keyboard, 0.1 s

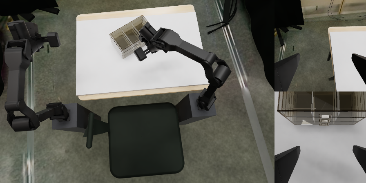R 50 858 468, -25 90 36, 82 0 58, 86. L -454 748 474, -5 66 75, 100 1 6, 86. Camera 1014, -1 97 26, 100 1 0

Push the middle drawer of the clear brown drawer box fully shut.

esc
